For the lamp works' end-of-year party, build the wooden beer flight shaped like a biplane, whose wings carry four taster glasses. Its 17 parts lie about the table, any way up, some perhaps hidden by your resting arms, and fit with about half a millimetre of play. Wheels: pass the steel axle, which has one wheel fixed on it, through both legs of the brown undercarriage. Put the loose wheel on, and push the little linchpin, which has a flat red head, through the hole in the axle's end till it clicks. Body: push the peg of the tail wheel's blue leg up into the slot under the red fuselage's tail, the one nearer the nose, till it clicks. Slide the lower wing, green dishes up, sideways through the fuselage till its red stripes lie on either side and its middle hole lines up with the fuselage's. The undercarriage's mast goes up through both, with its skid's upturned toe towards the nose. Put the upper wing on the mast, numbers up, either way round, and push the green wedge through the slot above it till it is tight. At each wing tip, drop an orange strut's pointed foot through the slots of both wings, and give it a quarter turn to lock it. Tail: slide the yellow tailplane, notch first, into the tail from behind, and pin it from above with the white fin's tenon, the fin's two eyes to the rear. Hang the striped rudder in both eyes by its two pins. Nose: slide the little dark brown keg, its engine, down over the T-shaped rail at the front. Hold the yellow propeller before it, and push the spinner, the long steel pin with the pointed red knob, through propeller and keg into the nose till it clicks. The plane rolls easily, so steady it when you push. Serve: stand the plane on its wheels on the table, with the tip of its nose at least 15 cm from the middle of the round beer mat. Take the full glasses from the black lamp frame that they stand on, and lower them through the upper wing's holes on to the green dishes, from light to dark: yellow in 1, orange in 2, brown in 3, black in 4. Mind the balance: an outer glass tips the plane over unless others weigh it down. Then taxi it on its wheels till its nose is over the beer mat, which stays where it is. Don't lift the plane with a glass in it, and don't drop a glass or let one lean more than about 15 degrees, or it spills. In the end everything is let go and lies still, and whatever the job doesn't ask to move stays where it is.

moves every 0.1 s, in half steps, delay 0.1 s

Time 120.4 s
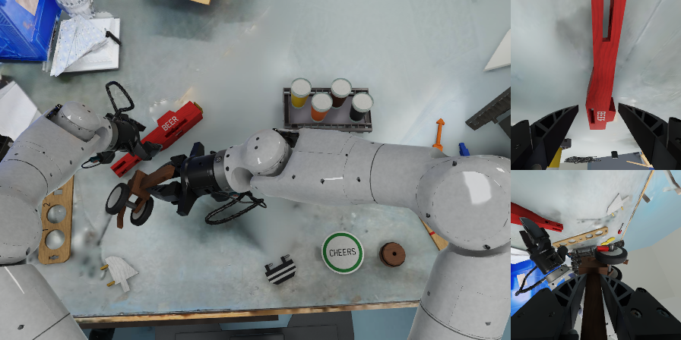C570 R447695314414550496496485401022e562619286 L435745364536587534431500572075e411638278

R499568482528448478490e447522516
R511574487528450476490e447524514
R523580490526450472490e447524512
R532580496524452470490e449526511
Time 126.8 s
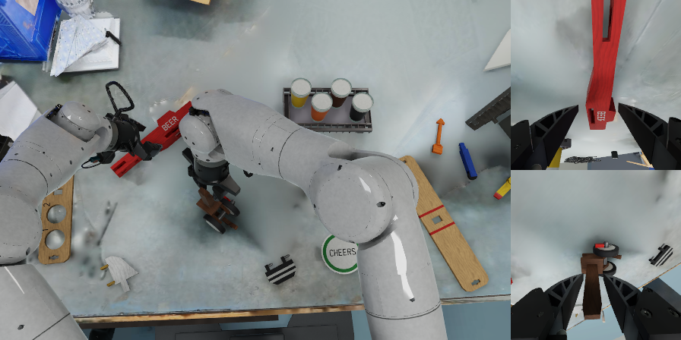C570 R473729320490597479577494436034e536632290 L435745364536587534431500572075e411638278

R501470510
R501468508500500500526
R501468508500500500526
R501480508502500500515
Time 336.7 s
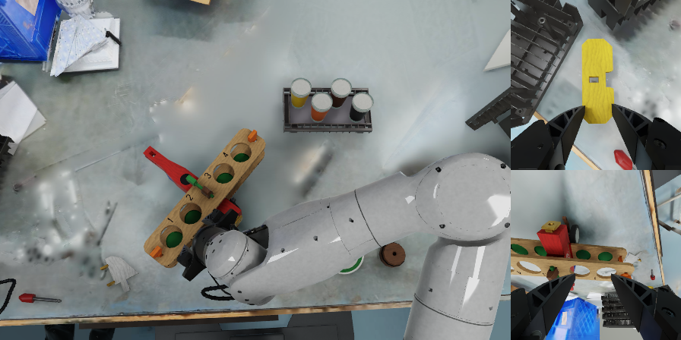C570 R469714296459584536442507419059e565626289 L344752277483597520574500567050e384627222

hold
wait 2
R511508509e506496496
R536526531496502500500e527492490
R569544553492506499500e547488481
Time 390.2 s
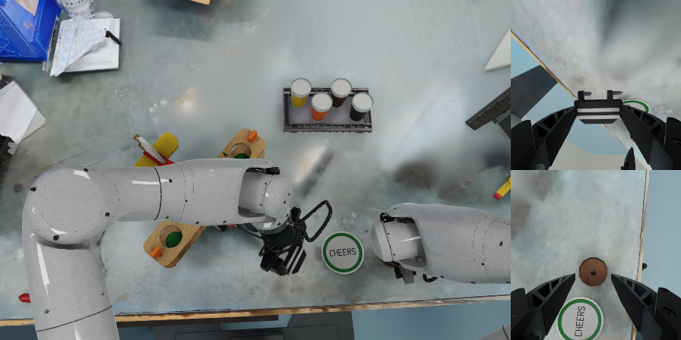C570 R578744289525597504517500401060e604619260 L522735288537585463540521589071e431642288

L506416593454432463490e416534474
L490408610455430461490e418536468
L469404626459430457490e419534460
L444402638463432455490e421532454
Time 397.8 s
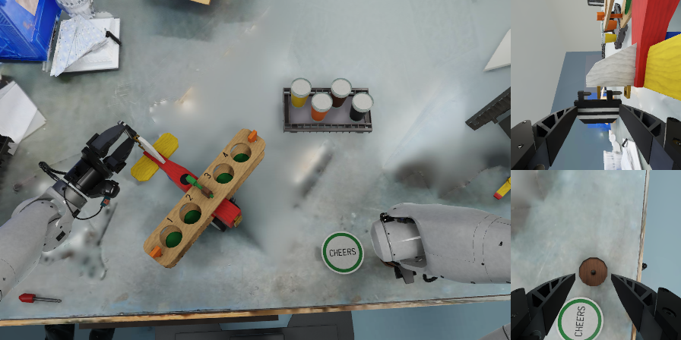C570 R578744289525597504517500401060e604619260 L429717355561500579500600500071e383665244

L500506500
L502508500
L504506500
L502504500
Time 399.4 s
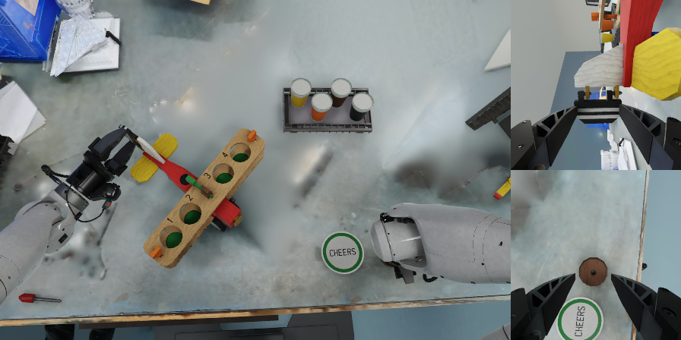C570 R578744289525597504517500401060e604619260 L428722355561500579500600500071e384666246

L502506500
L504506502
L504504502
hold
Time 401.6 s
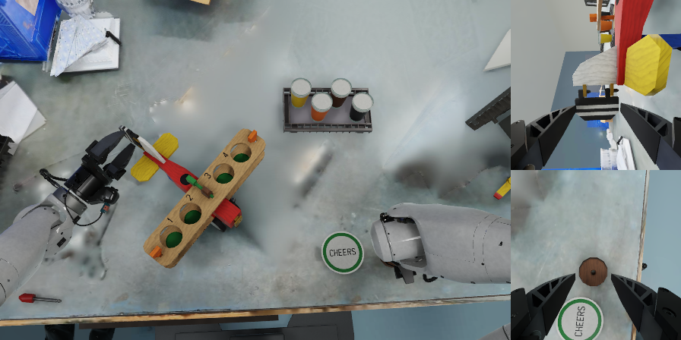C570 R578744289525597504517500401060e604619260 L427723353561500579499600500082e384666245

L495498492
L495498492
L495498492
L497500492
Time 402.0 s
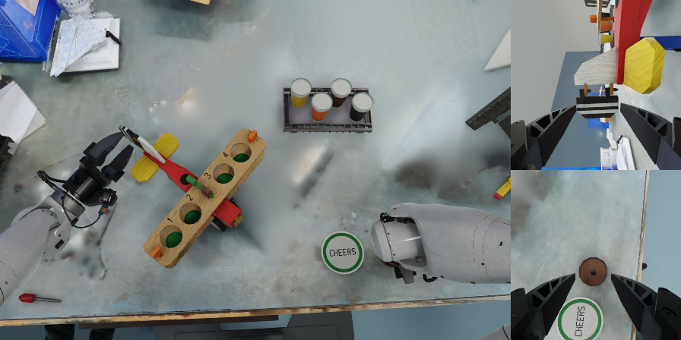C570 R578744289525597504517500401060e604619260 L426722352561500579499600500082e383666244

L496500494
L496500496
L496498496
L496498494
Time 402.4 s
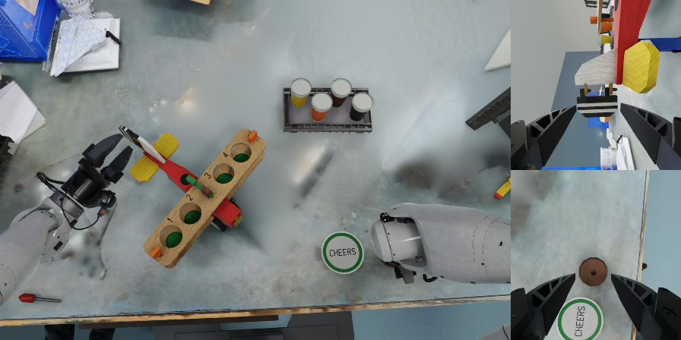C570 R578744289525597504517500401060e604619260 L425723351561500579500600500082e383666243

L494498494
L496498494
L496500494
L496500494
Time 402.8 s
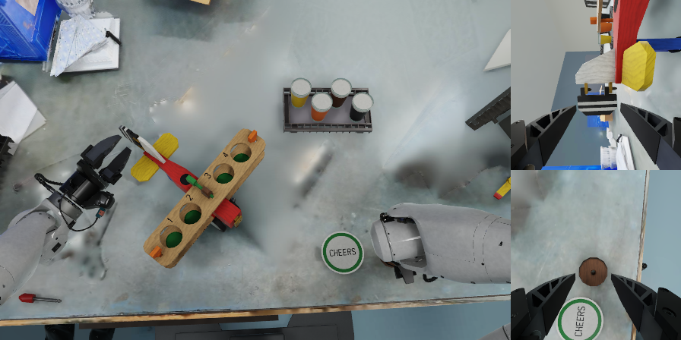C570 R578744289525597504517500401060e604619260 L425723350561500579499600500082e383666243

L496500494
L496498494
L496498494
L498498496
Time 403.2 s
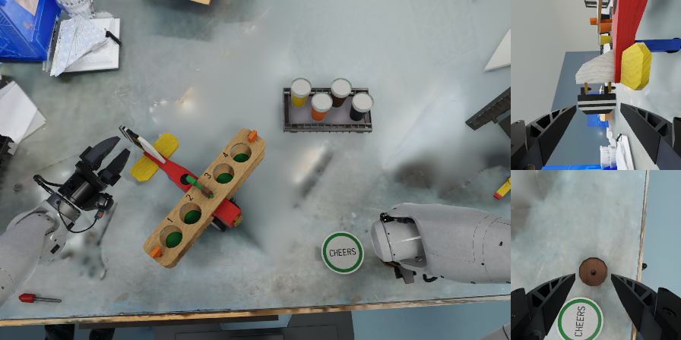C570 R578744289525597504517500401060e604619260 L424723350561500579499600500082e383666242

hold
hold
hold
R502508500500500500520
R504518498500500500520
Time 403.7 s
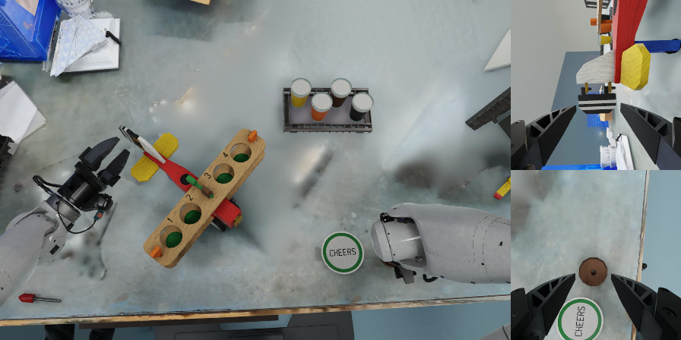C570 R579745289525597504517500401069e604619260 L424723349561500579500600500082e383665242

R504522498500500500511
R504522500
R504524502
R506524502
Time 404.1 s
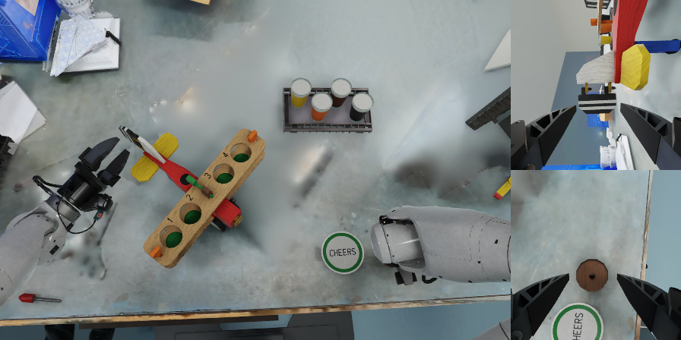C570 R580749289525597504517500401079e604622262 L424723349561500579500600500082e383665242

R506524500e493508518
R506522502e491506517
R506514498
R504514498
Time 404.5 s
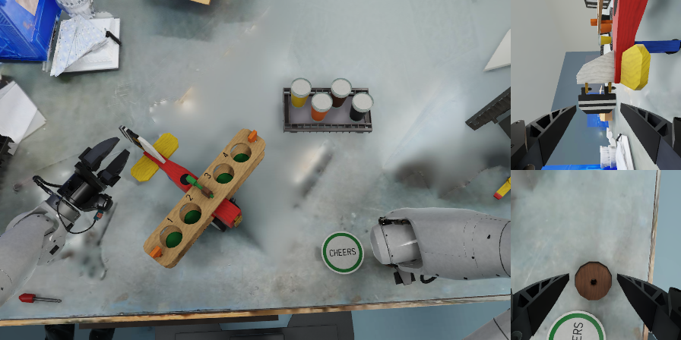C570 R581753289525597504517500401079e603624265 L424723349561500579500600500082e383665242

R504516500
R504516500
R502510502
R500506502
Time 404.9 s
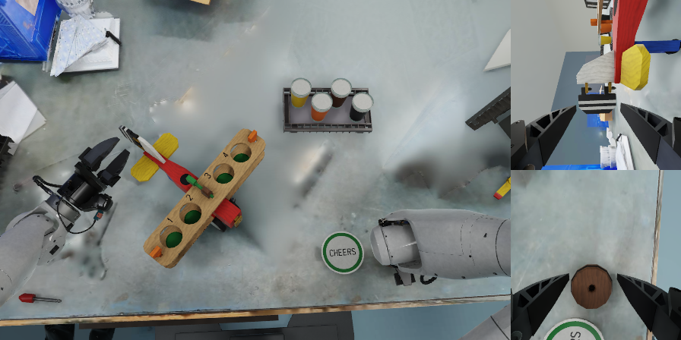C570 R582756289526597504516499401079e603625266 L424723349561500579500600500082e383665242

R500504504e489496509
R500506502e489496509
R504504498
R502502496
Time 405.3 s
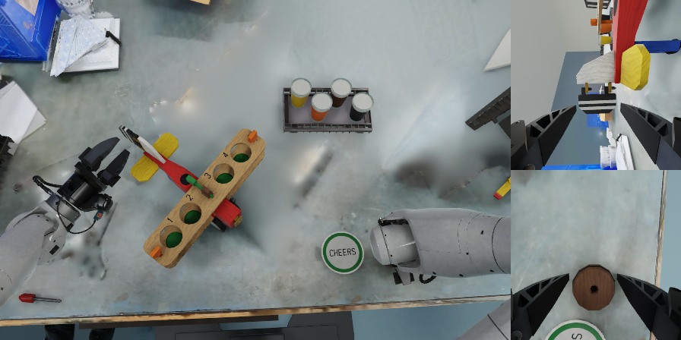C570 R581757290525597504517500401079e602625267 L424723349561500579500600500082e383665242

R502502498500500500460
R500500500500500500460
R500500498500500500460
R500500498500500500460
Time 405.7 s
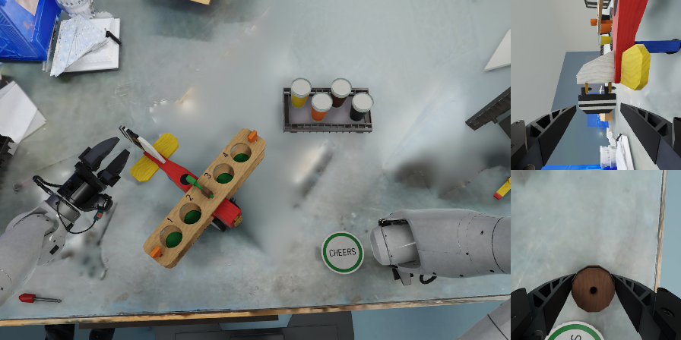C570 R582757290525597504517500401058e602625268 L424723349561500579500600500082e383665242

R500500498500500500460
R500500500500500500460
R500492500
R500484500
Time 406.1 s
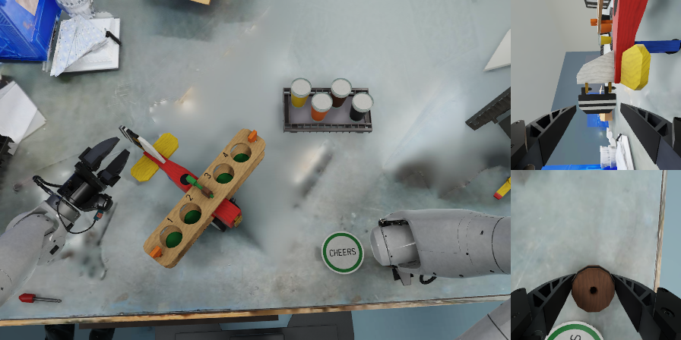C570 R582756290525597504517500401058e602625267 L424723349561500579500600500082e383665242

R500480498
R500480498
R500478500
R500478500
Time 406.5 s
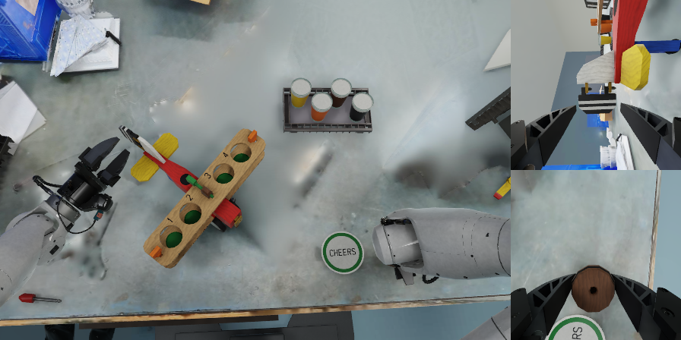C570 R582752290525597504517500401058e602622265 L424723349561500579500600500082e383665242

R500488498
R500496498
Re492494503
hold
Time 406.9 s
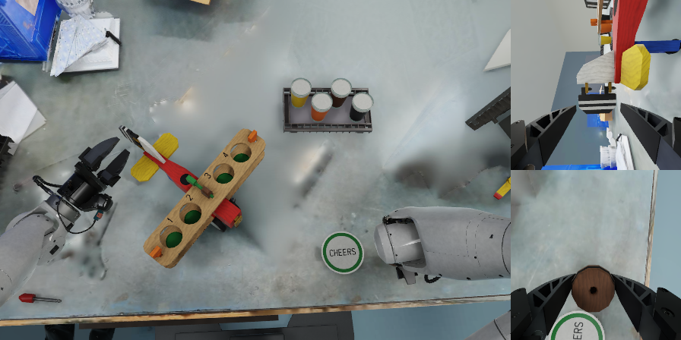C570 R581751289525597504517500401058e602620264 L424723349561500579500600500082e383665242

hold
hold
hold
R492500501502500504490e500500498
R474502504503498514490e502496494
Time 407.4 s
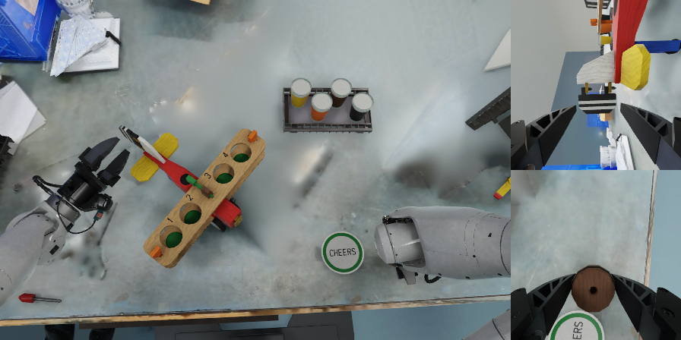C570 R581750290524597505517501401058e601619264 L424723349561500579500600500082e383665242

R449500509506496524490e503492490
R427494513510496535490e503488484
R409486516513496543490e503484480
R400474519517498549490e504482478
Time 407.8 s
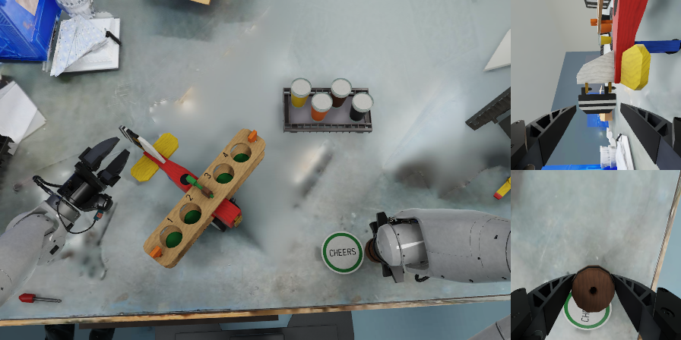C570 R566749293499599512519512403058e601617261 L424723349561500579500600500082e383665242

R396460523518502553490e504482476
R402446525520506552490e504482476
R414440526519508547490e502484476
R430442523515510541490e501488480
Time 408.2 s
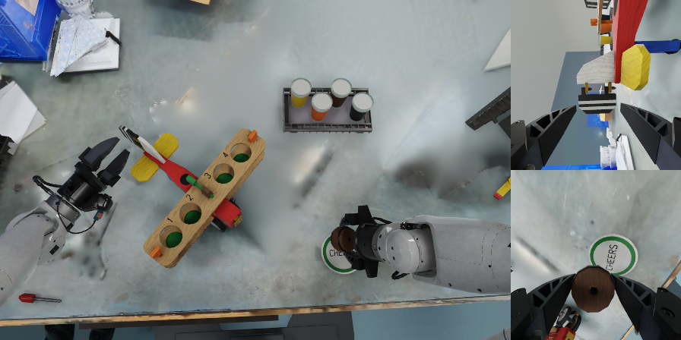C570 R544739298462589527507532405058e602614257 L424723349561500579500600500082e383665242

R450450521512510531490e501490484
R473468512507506519490e501494490
R490488505504502506490e500498496
hold
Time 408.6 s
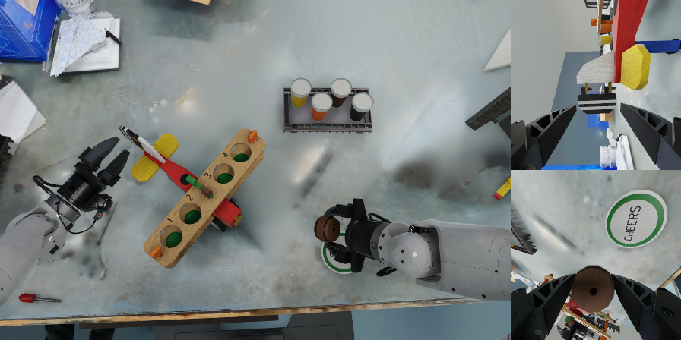C570 R538732302451580534497538407058e602612254 L424723349561500579500600500082e383665242

hold
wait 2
R490498501502500504490e498502504
R468494506503498512490e492506522
R437492508504498522490e483514543
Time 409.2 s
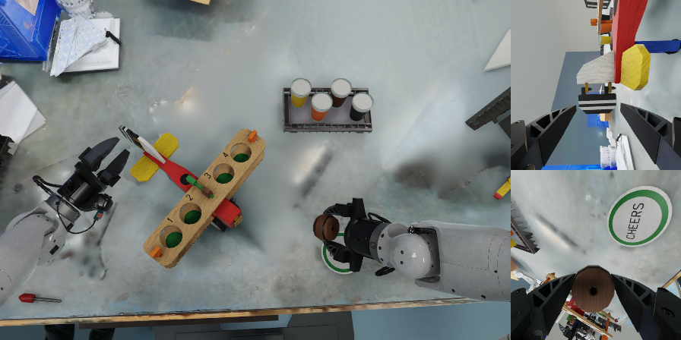C570 R535731302448578535496539408058e601613258 L424723349561500579500600500082e383665242

R411488514506502532490e474524562
R393484511503504542490e467538576
R383478508501508548490e462550582
R383478506496516552490e458564583
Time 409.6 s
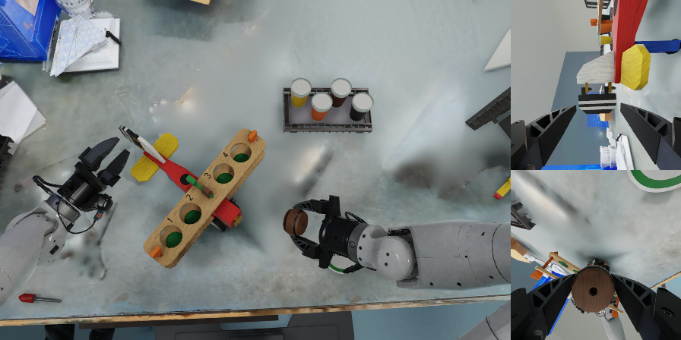C570 R514726305429557541479539410058e595621270 L424723349561500579500600500082e383665242

R392478501490522555490e456576579
R410484500484526553490e459582567
R430490501479528547490e462582556
R448498500479528539490e467574542
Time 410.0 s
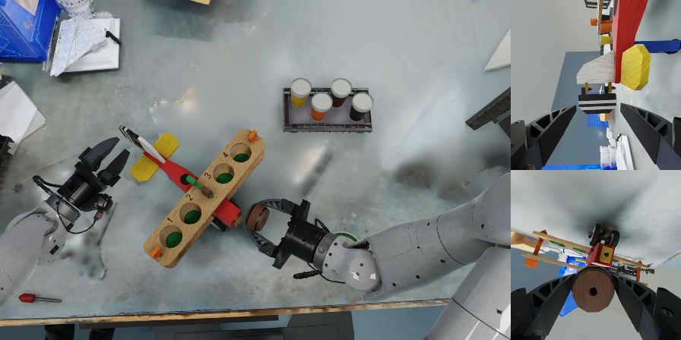C570 R495722307421533552450516415058e588635283 L424723349561500579500600500082e383665242

R464504498482524529490e474562528
R480506497487514517490e485540517
R490502499495504508490e494516506
hold
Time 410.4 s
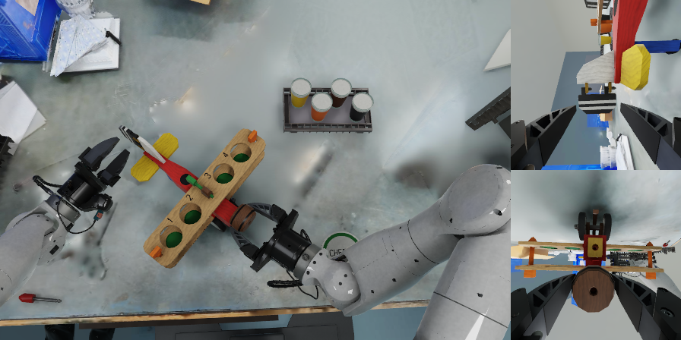C570 R491723307424527559439501421058e584644288 L424723349561500579500600500082e383665242

hold
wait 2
R502504498
R502508496
R504512496498502502490
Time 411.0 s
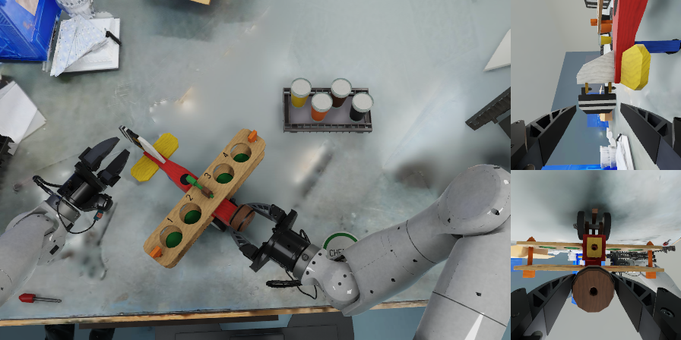C570 R490723306423526559440501420058e584645288 L424723349561500579500600500082e383665242

R504512496e523526492
R504510496e525524490
R502506500
R500504500
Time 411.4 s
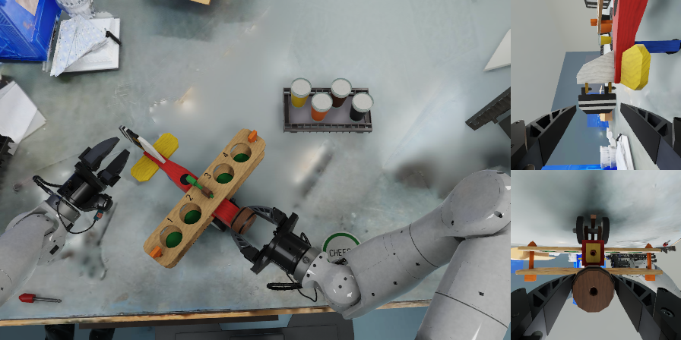C570 R491725306424526559439500421058e587649287 L424723349561500579500600500082e383665242

R500506500
R500506502e512514495
R500506502e515516493
hold
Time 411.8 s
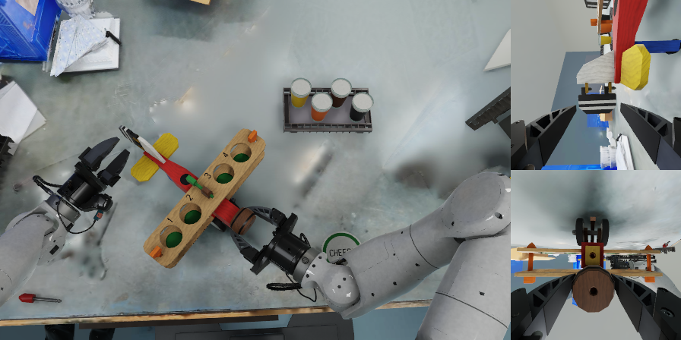C570 R491726306424526559439500421058e587650287 L424723349561500579500600500082e383665242

R498502502
R496500502
R496500502
R496502502
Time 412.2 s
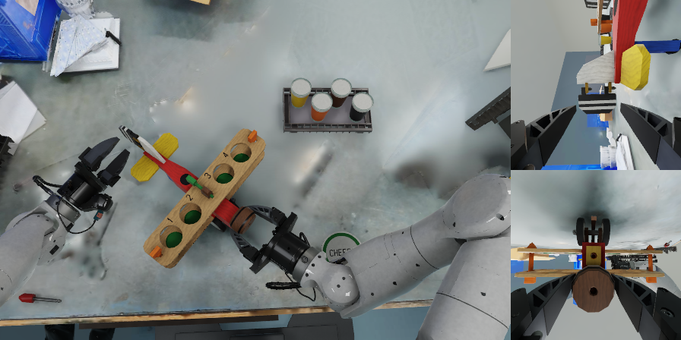C570 R490726306424526559439500421058e588651287 L424723349561500579500600500082e383665242

R496502502
R496502502
R496500502e506506496
R498502502e508510497
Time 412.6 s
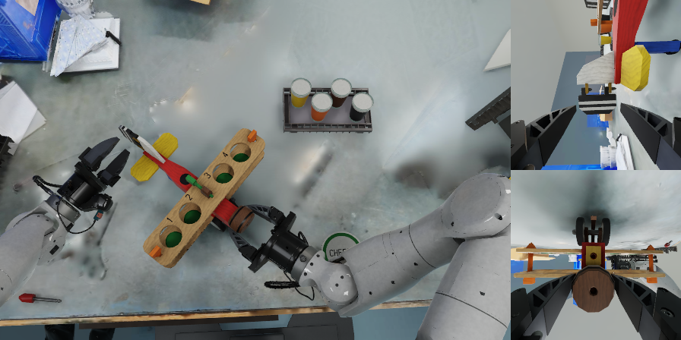C570 R490726306423526559439500421058e588652287 L424723349561500579500600500082e383665242

R500506502
R500508502
R500506500
R500506500
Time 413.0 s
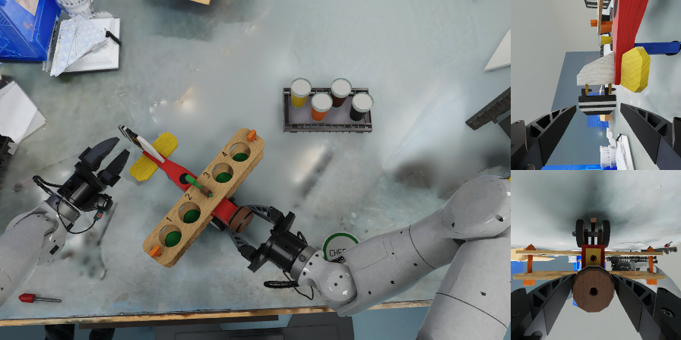C570 R490727307424526559439500421058e588653287 L424723349561500579500600500082e383665242

R500506500
R500506500
R500506500
R500504500
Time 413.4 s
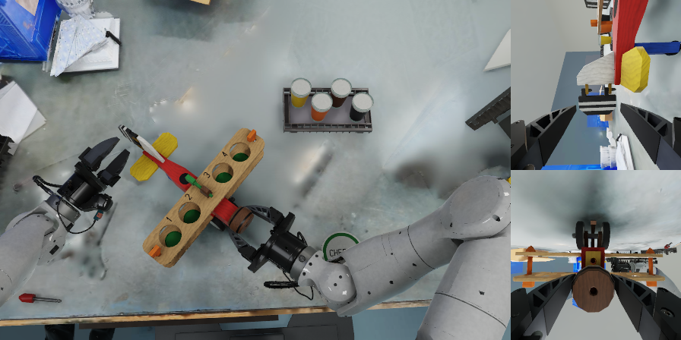C570 R490728307424526559439500421058e588654287 L424722349561500579500600500082e383665242

hold
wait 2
R500508500
R500514500
R500516500
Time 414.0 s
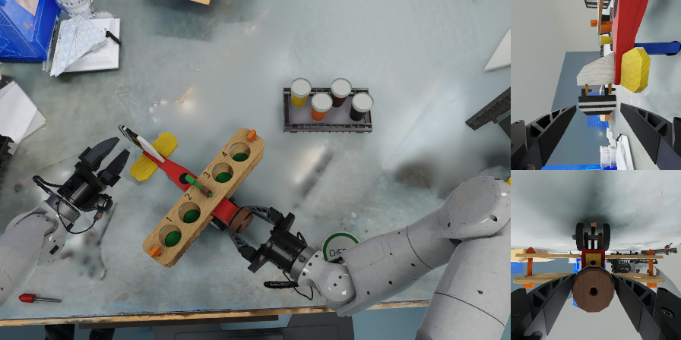C570 R490730307424526559439500421058e588655287 L424722349561500579500600500082e383665242

R500508500
R500508500
R500510500
R500512500
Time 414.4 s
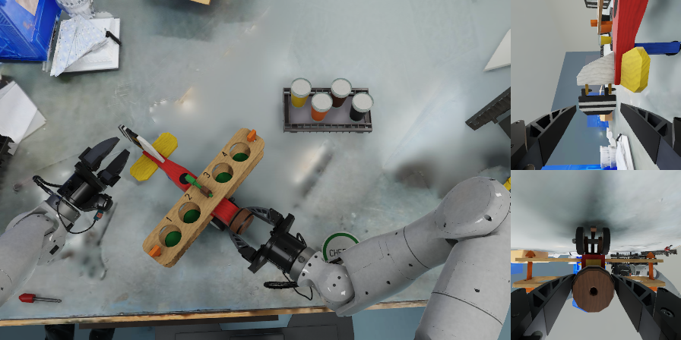C570 R490732307424526559439500421058e587657287 L424722349561500579500600500082e383665242

R500510500e506516496
R500508500e508514495
R500508500
R500508500
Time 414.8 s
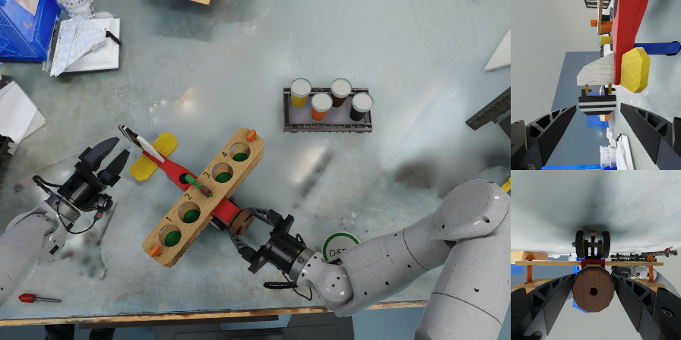C570 R490734307424526559439500421058e588659287 L424722349561500579500600500082e383665242

R500508498
R500508498
R500508500
R500508500
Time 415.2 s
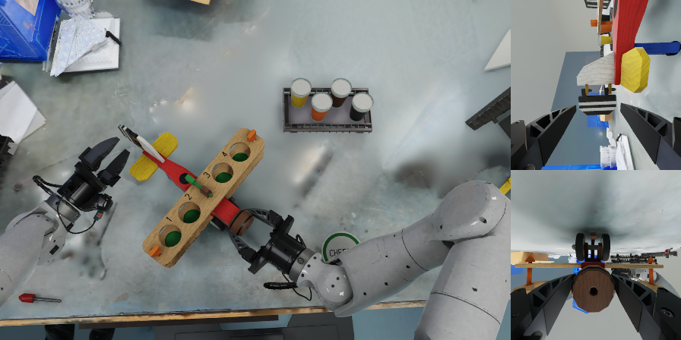C570 R490735307424526559439500421058e587660287 L424722349561500579500600500082e383665242

R500506500
R500504500
R500506500
R500506500e508512495
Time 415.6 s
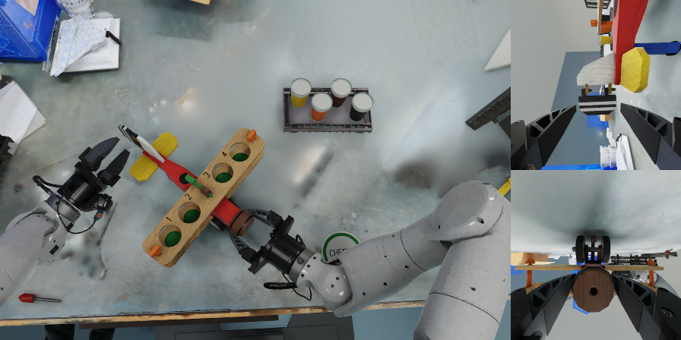C570 R490736307424526559439500421058e587661287 L424722349561500579500600500082e383665242

R500506500e508512495
hold
hold
hold
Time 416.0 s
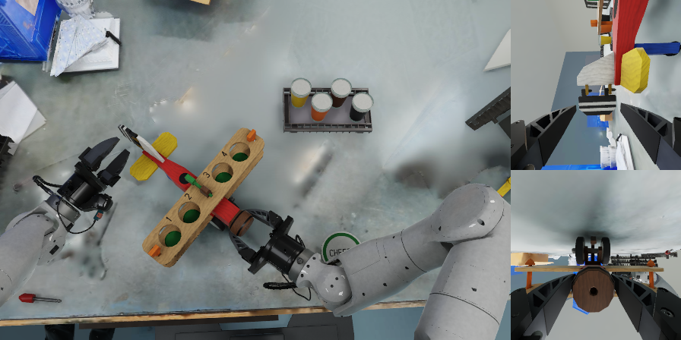C570 R490737307424526559439500421058e588662287 L424722349561500579500600500082e383665242

hold
R500502498500500500514
R500502498500500500513
R500502500500500500511
hold
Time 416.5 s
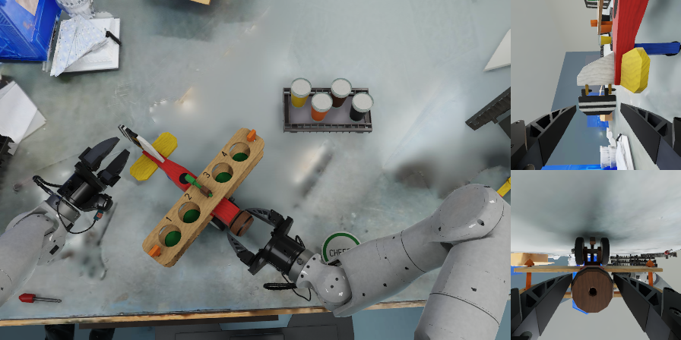C570 R490737307423526559439500421069e588663286 L424722349561500579500600500082e383665242

hold
hold
R509496493
R515494487
R517496489
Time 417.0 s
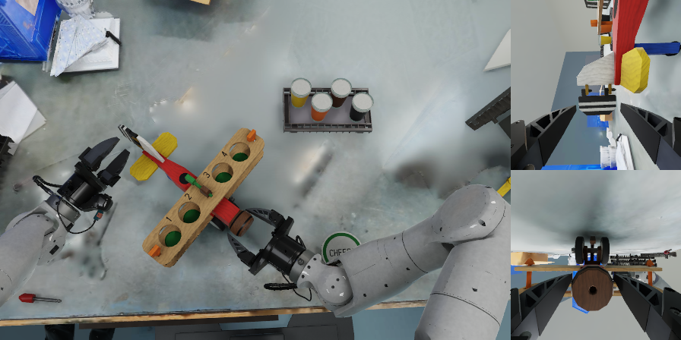C570 R491737306423525559439500421069e589662286 L424722349561500579500600500082e383665242

R515496491
R517494491
R517496489
R513498493
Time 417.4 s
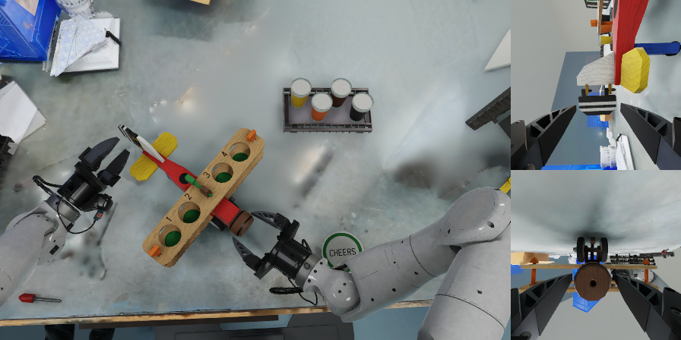C570 R493736304423525559439500421069e592662285 L424722349561500579500600500082e383665242

R511498493
R511496493
R511496493
R510496495
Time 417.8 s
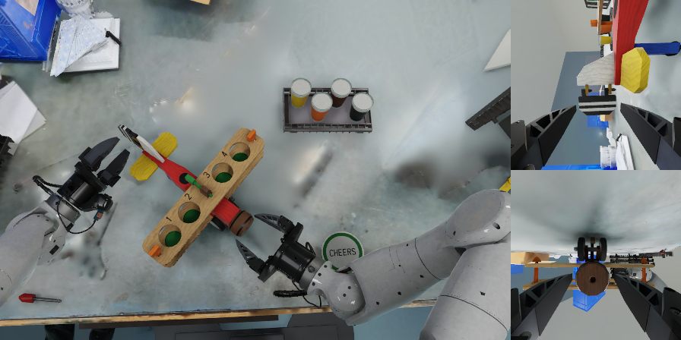C570 R495735302423526559439500421069e593661283 L424722349561500579500600500082e383665242

R510498495
R508498495
R506498496
R506498496
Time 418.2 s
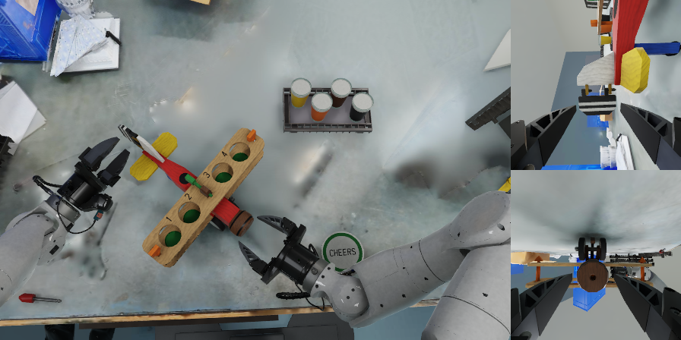C570 R496735301423526559439500421069e594661283 L424722349561500579500600500082e383665242

R508498495
R508498495
R508498497
R506498498
